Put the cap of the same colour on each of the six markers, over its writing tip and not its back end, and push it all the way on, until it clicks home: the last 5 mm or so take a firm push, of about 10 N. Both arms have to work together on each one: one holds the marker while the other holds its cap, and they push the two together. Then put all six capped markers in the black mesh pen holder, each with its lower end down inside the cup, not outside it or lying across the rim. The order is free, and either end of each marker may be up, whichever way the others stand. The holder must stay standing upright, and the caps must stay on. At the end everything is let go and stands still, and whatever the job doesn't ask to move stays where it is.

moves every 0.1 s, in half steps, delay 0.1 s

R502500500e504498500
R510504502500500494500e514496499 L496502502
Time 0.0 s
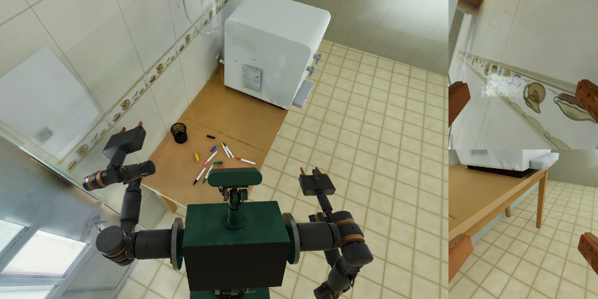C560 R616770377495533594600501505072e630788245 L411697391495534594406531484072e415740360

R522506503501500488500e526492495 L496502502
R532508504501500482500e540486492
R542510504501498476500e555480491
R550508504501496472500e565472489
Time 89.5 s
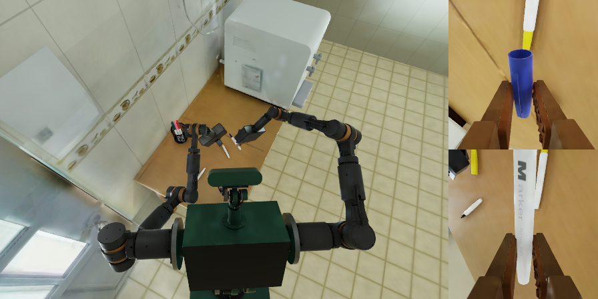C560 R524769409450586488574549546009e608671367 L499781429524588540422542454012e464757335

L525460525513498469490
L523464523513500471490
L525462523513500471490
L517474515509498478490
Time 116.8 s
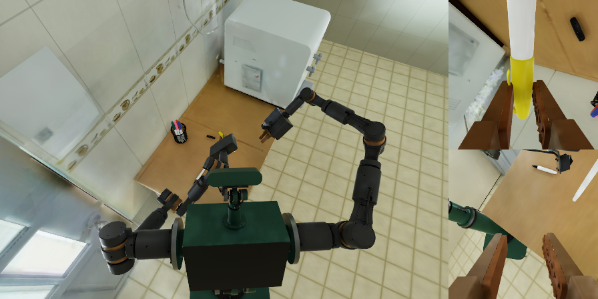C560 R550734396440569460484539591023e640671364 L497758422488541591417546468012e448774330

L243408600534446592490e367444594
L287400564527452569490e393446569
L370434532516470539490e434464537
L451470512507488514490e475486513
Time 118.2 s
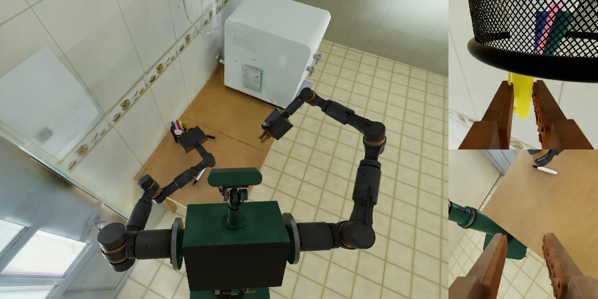C560 R550734396440569460484539591023e640671364 L445768442439495579421500439012e424772343

hold
hold
hold
hold
L500500500500500500514
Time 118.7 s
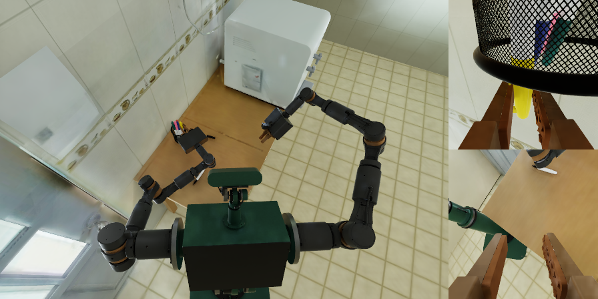C560 R550734396440569460484539591023e640671364 L445769442439495579421500439012e424772342

L500500500500500500513
L500500500500500500508
hold
hold
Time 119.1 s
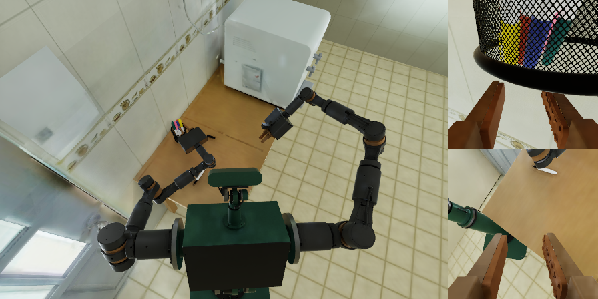C560 R550734396440569460484539591023e640671364 L445769442439495579421500439024e424772342

hold
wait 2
L509460488
L519420475
L523404473e514494503
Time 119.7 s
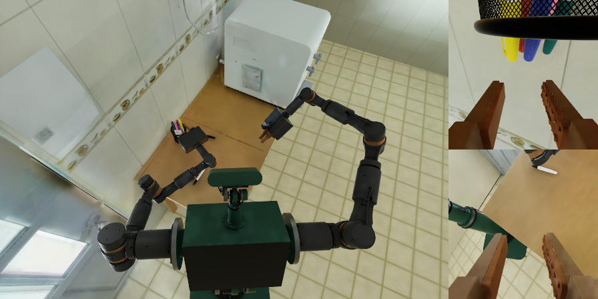C560 R550734396440569460484539591023e640671364 L447763440439495579420500439024e424771343

L521406475e520494503
L521412473
L521408473
L513444485472498537500
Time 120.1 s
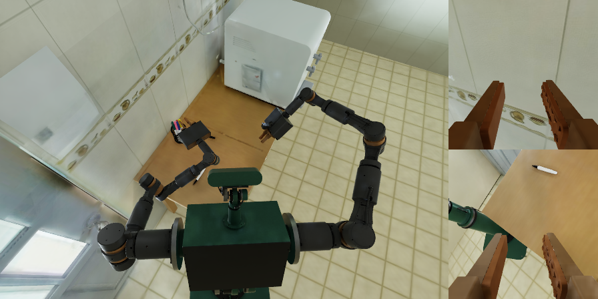C560 R550734396440569460484539591023e640671364 L451746435439495579421500439024e427769345

L504488498442496575500
L500498502436496583500
L500496502438494583500
L498496500438494583500e496492506
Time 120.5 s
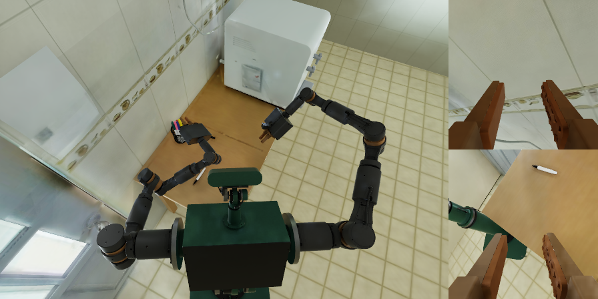C560 R550734396440569460484539591023e640671364 L453739433440495580439438451024e426763349

L498496500436494583500e498498502
L500502500436494581500
L500498500436496581500
L498496502436496583500
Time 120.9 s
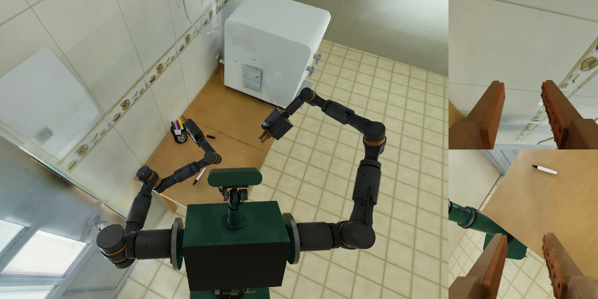C560 R550734396440569460484539591023e640671364 L453739433440495580497400492024e425761351

L500496502438494583500e498498502
L490472461468496547500e494518490
L482456421494500508500
L480446413
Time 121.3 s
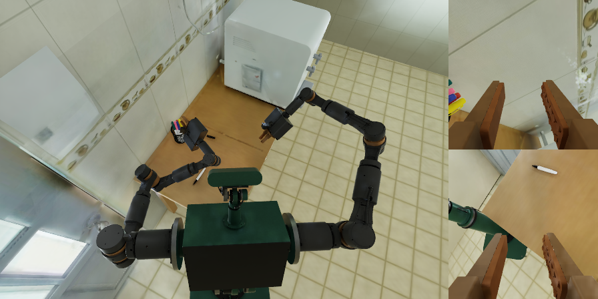C560 R550734396440569460484539591023e640671364 L452735427440495580541412525024e423759352

L476442413
L478442413e498504498
L480442413e506502498
L490470451
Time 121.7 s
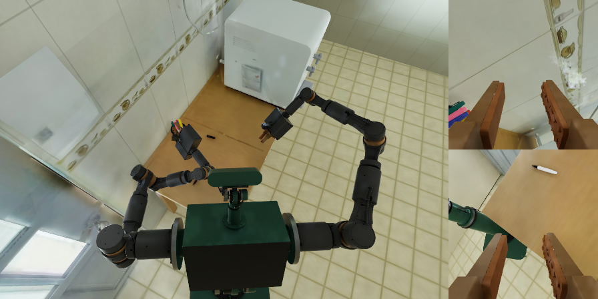C560 R550734396440569460484539591023e640671364 L447723410440494580542412524024e420759353

L498490490
hold
hold
R494510502502498498500e492500504
R476536507506494496500e467508514
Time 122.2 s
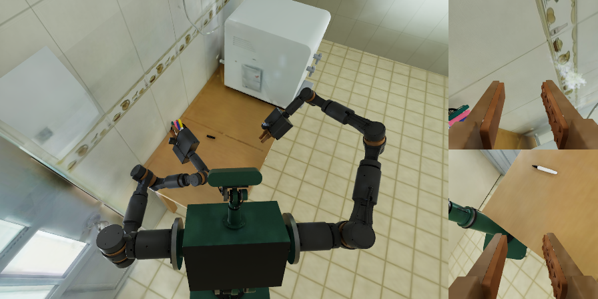C560 R550734396440569460484539591023e639672365 L445720403440494580541412524024e420759353

R449566510510486494500e435520527
R428598509514478491500e400534535
R408620504519470489500e372546534
R392632495523464489500e353556527
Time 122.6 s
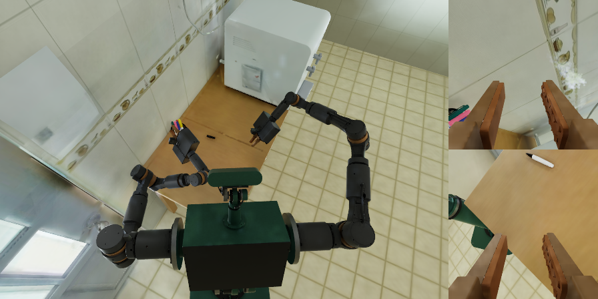C560 R538750398448576460475531592023e623677369 L445720403440494580541412524024e420759353

R379636482526456491500e341564513
R369624472528452495500e338566494
R358612457532450498500e339564476
R354594445532448502500e348558459
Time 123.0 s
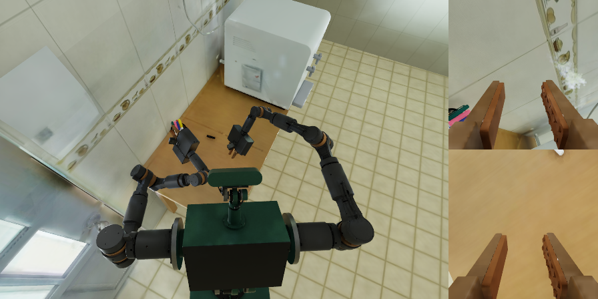C560 R512778395465586464447514583023e591690371 L445720403440494580541412524024e420759353

R357572435530448505500e362552447
R365548434528454507500e385542443
R383528436524462509500e408530446
R410514448518470509500e434520455
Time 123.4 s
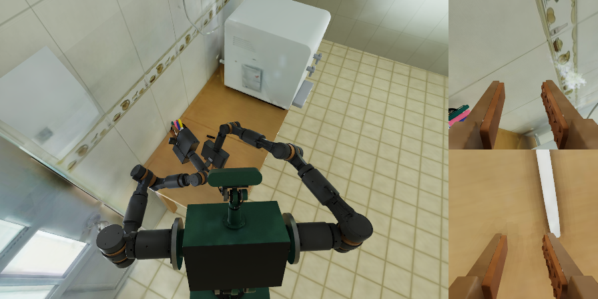C560 R483792382473592473420494560023e564700361 L445720403440494580541412524024e420759353

R447506467510482504500e461512472
R481502487504494502500e484504489
R496500496
hold
